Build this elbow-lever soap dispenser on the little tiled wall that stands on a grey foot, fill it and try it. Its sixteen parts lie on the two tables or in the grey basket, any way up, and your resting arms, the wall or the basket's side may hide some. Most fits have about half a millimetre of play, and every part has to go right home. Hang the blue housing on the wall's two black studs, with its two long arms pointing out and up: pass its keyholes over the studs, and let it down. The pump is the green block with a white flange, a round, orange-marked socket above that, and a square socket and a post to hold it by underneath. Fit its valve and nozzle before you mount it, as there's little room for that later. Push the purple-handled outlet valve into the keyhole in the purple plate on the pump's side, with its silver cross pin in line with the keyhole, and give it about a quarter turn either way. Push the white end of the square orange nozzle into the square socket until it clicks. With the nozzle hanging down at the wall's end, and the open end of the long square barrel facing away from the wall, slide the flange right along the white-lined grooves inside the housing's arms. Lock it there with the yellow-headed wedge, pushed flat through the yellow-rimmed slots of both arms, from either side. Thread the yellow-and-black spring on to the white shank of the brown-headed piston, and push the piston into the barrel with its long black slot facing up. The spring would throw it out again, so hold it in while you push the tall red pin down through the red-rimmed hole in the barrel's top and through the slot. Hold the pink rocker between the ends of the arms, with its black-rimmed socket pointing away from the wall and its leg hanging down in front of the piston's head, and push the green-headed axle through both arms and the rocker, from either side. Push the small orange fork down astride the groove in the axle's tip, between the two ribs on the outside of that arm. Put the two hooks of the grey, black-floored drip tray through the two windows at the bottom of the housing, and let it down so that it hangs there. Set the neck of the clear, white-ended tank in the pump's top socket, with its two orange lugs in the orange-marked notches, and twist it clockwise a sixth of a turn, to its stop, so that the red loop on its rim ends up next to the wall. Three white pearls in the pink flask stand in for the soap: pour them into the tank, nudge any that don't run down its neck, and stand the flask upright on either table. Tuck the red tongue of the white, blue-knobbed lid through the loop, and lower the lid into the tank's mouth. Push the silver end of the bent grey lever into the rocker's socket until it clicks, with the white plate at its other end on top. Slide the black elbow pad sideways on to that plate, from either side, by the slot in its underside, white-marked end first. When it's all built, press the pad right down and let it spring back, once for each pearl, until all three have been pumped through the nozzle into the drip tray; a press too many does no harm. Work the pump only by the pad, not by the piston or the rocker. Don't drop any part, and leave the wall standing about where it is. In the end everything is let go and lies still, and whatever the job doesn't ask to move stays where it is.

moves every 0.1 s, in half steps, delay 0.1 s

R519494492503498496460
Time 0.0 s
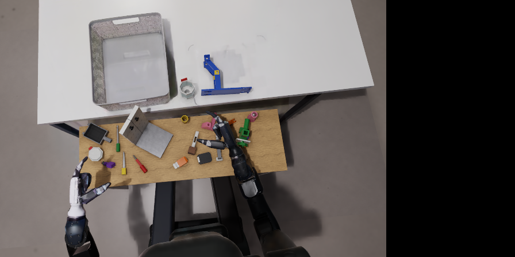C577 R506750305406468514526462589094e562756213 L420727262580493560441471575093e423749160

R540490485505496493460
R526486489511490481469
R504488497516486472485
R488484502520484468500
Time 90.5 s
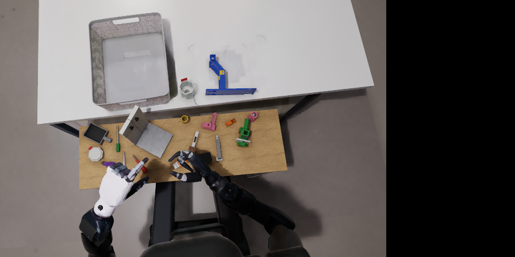C577 R479716265430434474489474596030e571753219 L463697262570538560513410542093e421753189

R486520500531494478500
R488520502531496478500
R490522503533496478500
R490526503533494478500
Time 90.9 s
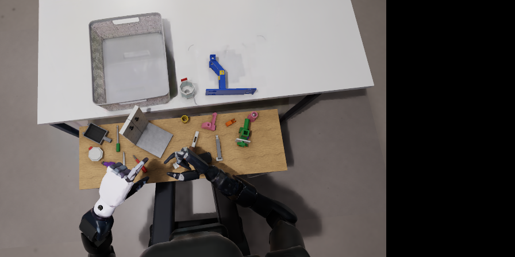C577 R476721264421456457479454586030e573751226 L463697262570538560513410542093e421753189

R493528509531496478500
R494528511531496476500
R498528514531496478500
R500528516531496478500
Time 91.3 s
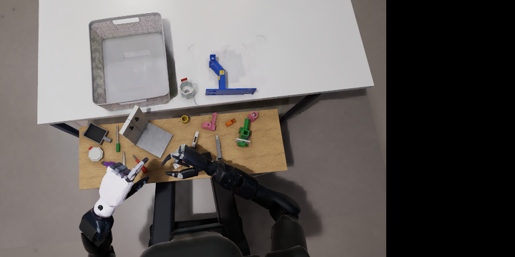C577 R474727265417477449470442575030e575748232 L463697262570538560513410542093e421753189

R501530520531496476500
R503530521533496476500
R509530525533496478500
R510530528531496478500
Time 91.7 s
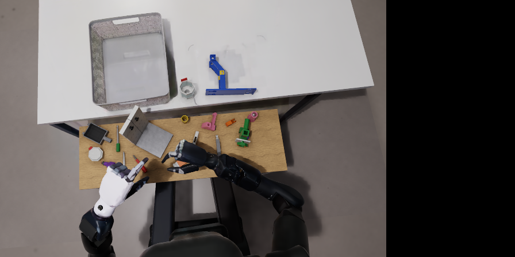C577 R474735268417506444456431558030e578743240 L463697262570538560513410542093e421753189

R512530534531498476500e521460551
R513528536531498476500e523454556
R520522549533500476500
R523520554533500476500
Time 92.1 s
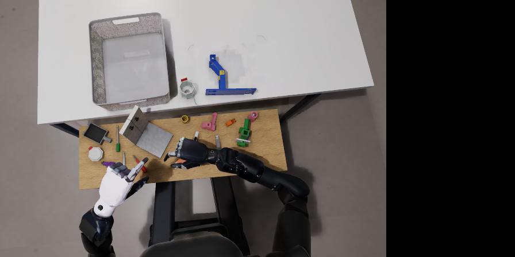C577 R476742272422529445444430544030e581738247 L463697262570538560513410542093e421753189

R524522550533500476500
R524522548531498476500e518450547
R527520552531498478500e517442551
R531510567535502479500
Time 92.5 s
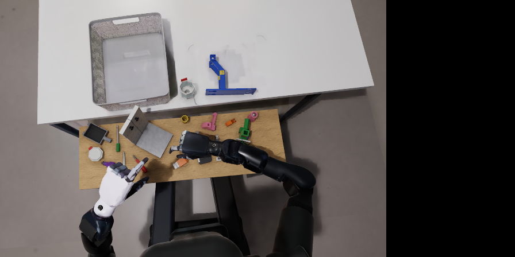C577 R481750280431556453429434525030e584729255 L463697262570538560513410542093e421753189

R534502573535504477500
R534508565531502476500
R536508565531500476500e511440540
R539504568531502476500e513436540
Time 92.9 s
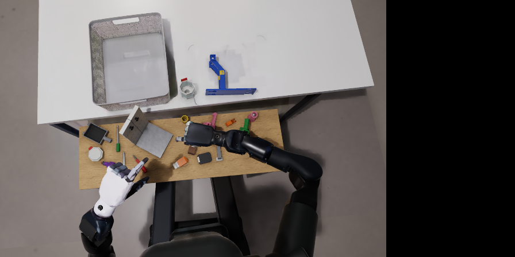C577 R487755292443575468419443512030e586721262 L463697262570538560513410542093e421753189

R542486580535504479500
R541480582533504480500
R526490548520502487500
R526490544518502486500e505456523
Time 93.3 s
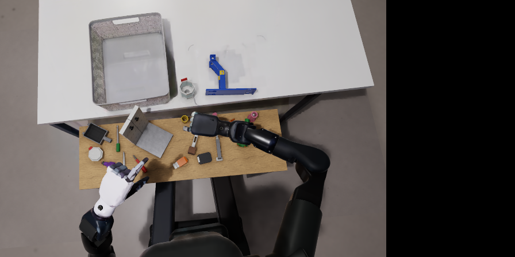C577 R495754306453587486412453503030e588711267 L463697262570538560513410542093e421753189

R533494553523502481500e505448525
R527478554522502487500
R528468560524502489500
R535480557524502483500
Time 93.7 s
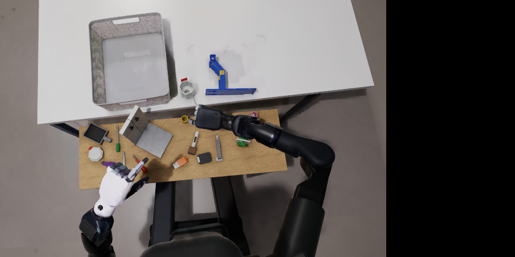C577 R501754314464593498407464498030e588704270 L463697262570538560513410542093e421753189

R532486547518502486500
R532478549518502486500e502458514
R539480554522504483500e502452516
R531468557524504487500
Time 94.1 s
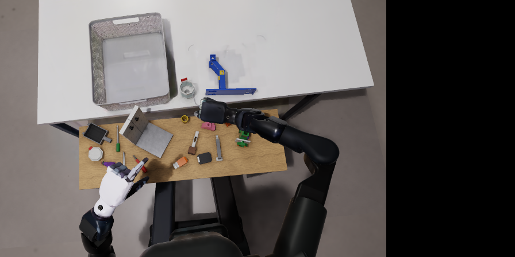C577 R509754322477597511403478496030e589699272 L463697262570538560513410542093e421753189

R531458557522504487500
R537464555522502485500
R538470549520504485500
R538470549520504485500
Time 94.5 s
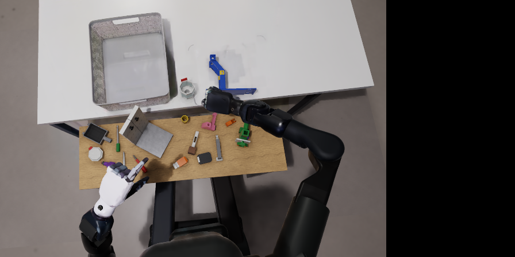C577 R516748333487596526401488495030e589692274 L463697262570538560513410542093e421753189

R534470545518504486500
R531472540515504490500
R526476534513502490500e499470506
R521482527511502491500e497472506
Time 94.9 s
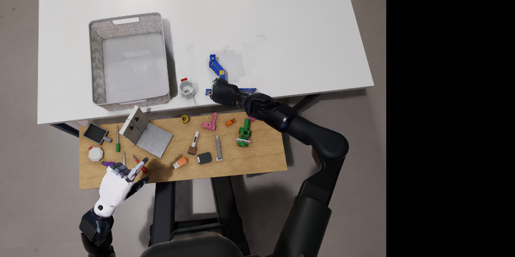C577 R523745340498593536400499496030e590688275 L463697262570538560513410542093e421753189

R513472526511502495500
R505474521508500499500
R502494512
R501508508
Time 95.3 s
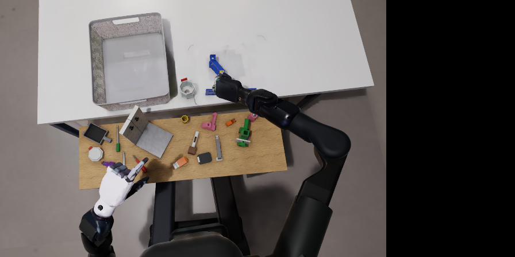C577 R525741345500591541400502498030e589685275 L463697262570538560513410542093e421753189

R497514506
R494518503
R492520501
R492520499
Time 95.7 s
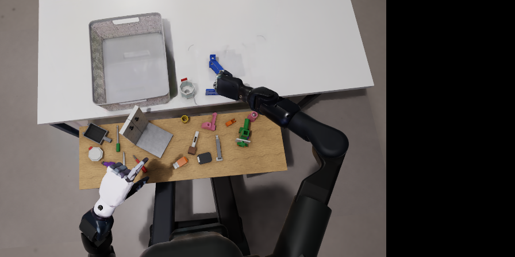C577 R526742347501591542400502498030e588686276 L463697262570538560513410542093e421753189

R492512497
R493508495
R495506495
R495506495
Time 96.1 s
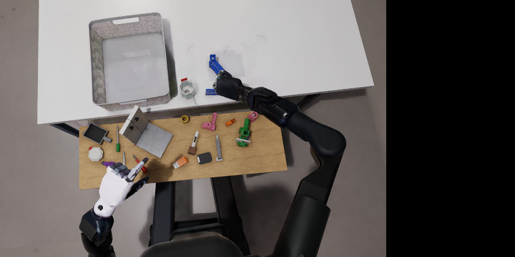C577 R525744347500591541400502498030e588687276 L463697262570538560513410542093e421753189

R495506495
R497504496
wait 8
R501512506
R501520510
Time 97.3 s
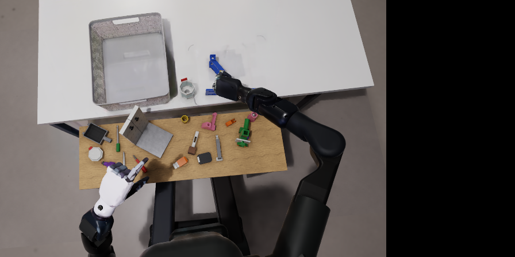C577 R525745347500591541400501497030e587688276 L463697262570538560513410542093e421753189

R499526508
R495524505
R496518503
R496516503
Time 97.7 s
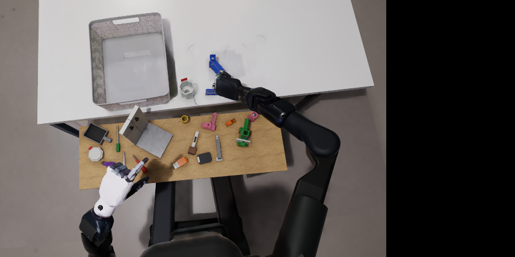C577 R525748348500591541400501497030e585690276 L463697262570538560513410542093e421753189

R497514504
R497516506
R497516506
R496512501
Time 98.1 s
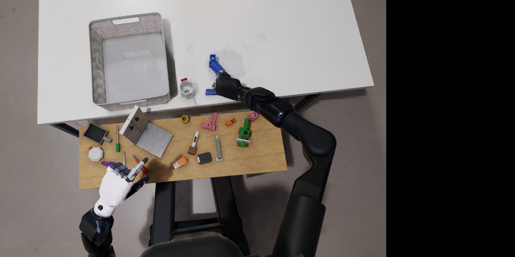C577 R525751350500591541400501497030e584692277 L463697262570538560513410542093e421753189

R496506497
hold
hold
hold
R500500500500500500467 L482498500
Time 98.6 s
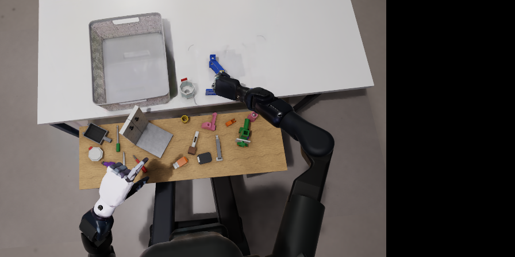C577 R525752350500591541400501497030e583692277 L463697262570538560513410542093e421753189

R500500500500500500467 L462496499500498500500
R496472499500500502486 L486502500
R492442497497500504486 L520510501499496504500
R476430487494500515486 L526506500
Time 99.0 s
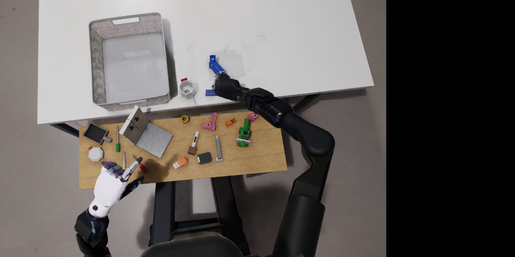C577 R524750347500592538400501497019e584691277 L461697262568539561513410542093e419752188

R465424489495500524490 L512502498
R470444484493498519490
R485470490495498509490
R487474492495500509490
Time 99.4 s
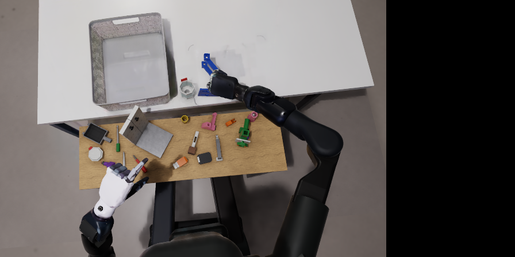C577 R518740345488593534401488496019e586688277 L463697261569539561513410542093e422753188

R481472491494500511490
R479472489496498512490e499478504
R485478490497498510490e499478504
R486468498499498508490
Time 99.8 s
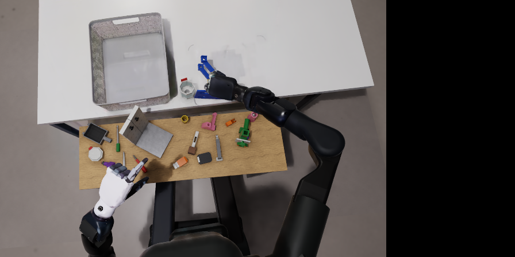C577 R515739342482594529402483497019e586686277 L463697261569539561513410542093e422753188

R486464502501500508490
R486474498499500508490
R487480494497500508490
R488480496499500506490
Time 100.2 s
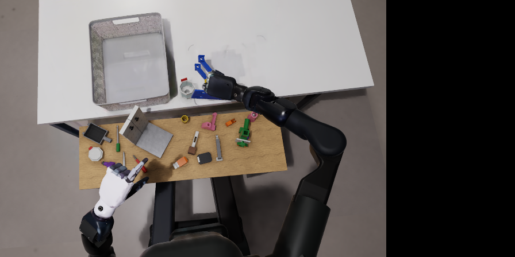C577 R513735341478593528403478497019e587685277 L463697261569539561513410543093e422753188

R494484499
R498488502
R499488504
R497488504
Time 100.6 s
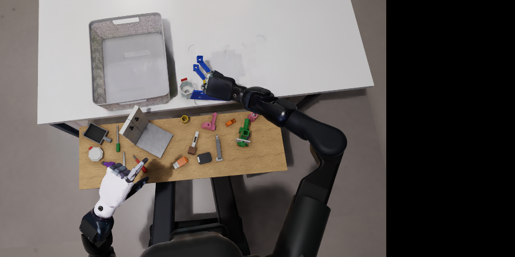C577 R512735340477593528403477496019e587685277 L463697261569539561513410543093e422753188

R497488504
R497488504
R497490504
R500494502
hold
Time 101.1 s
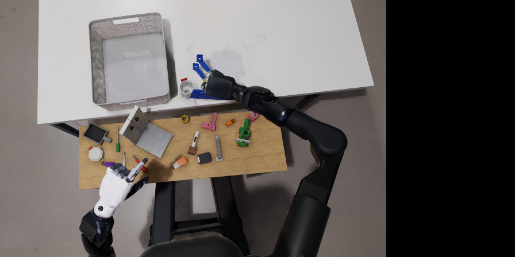C577 R512733341476593528403476497019e587684277 L463697261569539561513410543093e422753188

hold
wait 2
R482480485492498511490
R466460471487496522490
R466462467489494521490
